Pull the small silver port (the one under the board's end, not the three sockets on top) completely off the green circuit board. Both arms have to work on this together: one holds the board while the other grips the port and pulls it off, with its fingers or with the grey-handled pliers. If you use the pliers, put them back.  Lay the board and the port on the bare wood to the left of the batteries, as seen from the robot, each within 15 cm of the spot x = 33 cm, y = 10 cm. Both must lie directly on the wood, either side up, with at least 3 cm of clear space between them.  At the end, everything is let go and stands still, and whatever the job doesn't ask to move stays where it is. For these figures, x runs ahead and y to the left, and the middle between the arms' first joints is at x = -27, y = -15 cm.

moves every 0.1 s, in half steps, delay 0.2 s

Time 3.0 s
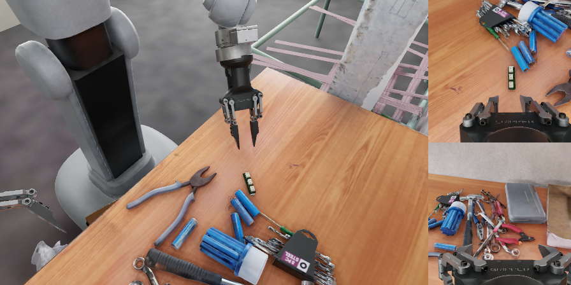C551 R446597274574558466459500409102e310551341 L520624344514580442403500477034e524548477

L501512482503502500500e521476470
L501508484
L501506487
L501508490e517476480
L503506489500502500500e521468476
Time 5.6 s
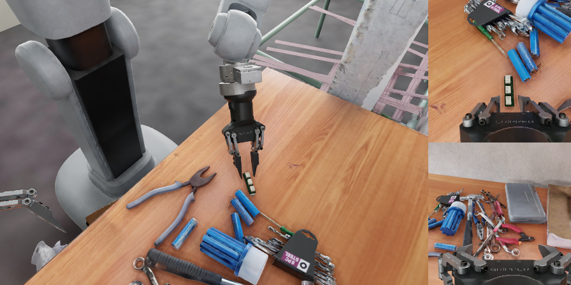C551 R446597274574558466459500409102e310551341 L521636333512582444402500479029e534535455

L501510496e505484480
L503504500503500500471
L500500500501500501471
L500500500500500500482
L500502500500500500484
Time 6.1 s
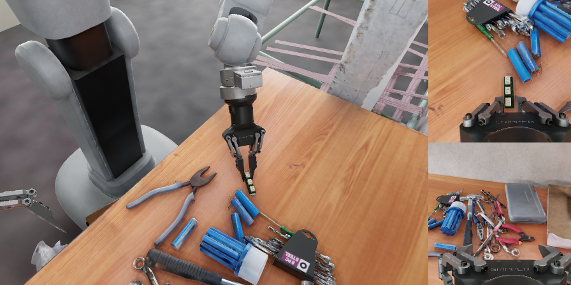C551 R446597274574558466459500409102e310551341 L521637331512582444402500479017e535534452

L500500500500500500484
L500500500500500500484
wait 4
R510500507504498499500 L501488501499500501490
R519500515508498494500 L500474503496498504490
R537500530515496490491e504482465 L503448508490496510490
R552500541522494485491e506478450 L504432513486498514490
R532504528514494494494 L506452508492498509490
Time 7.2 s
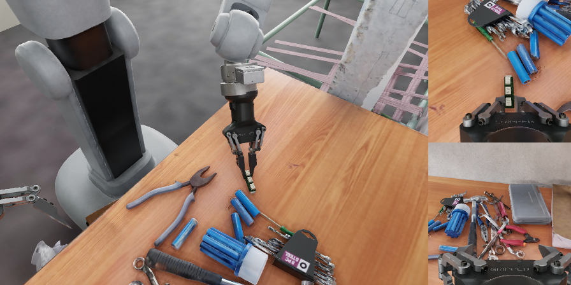C551 R449597276577556470460506409101e311552340 L520634332510581443402497478016e535532455

R533504526515496493491 L503472506488496513490
R549500539521494487493e513488457 L497478506481496520490
R544500535517494488495e509476450 L510486513485496516490
R540504533517494491492 L507484510486496517490
R549502542524494487493 L509478508482494522490
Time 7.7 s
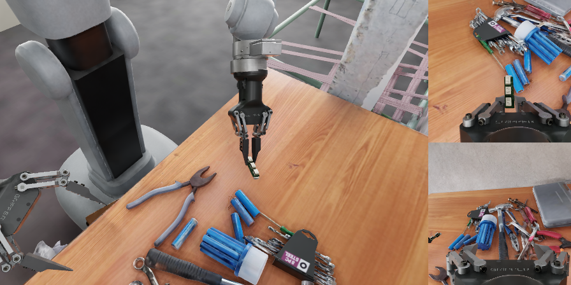C551 R460596285584552483466526410088e313549330 L521624334501574433405480477016e534529467

R543500533520496488494e519504471 L516486512485494516490
R544500532520496488491e522504468 L513486512485496516490
R550502540521492487492 L510478510482496522490
R543502533517494488495 L516486512486494517490
R543500533520496488492 L516486512485494516490
